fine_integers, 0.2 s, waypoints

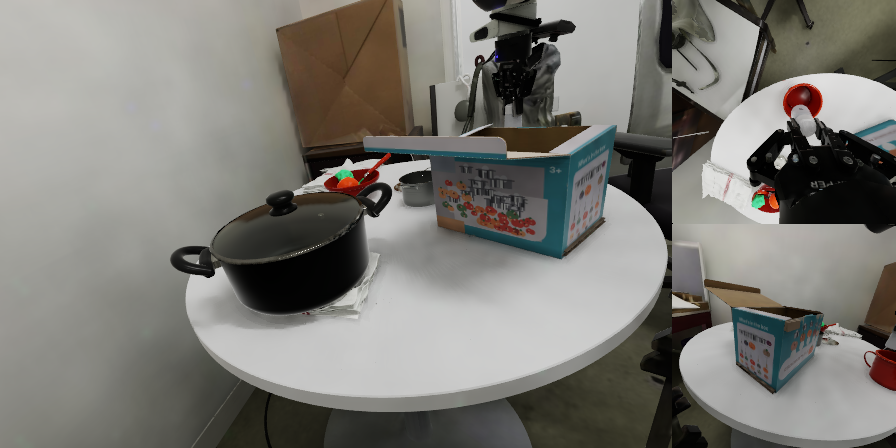R 604 -366 154, 0 -1 -100, -87 50 -1, 34. Camera 193 471 313, 77 -49 -40, -60 -77 -21
60387,-36570,15405,15690,-27198,201,3449

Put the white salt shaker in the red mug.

59252,-37594,15526,15737,-27112,72,0
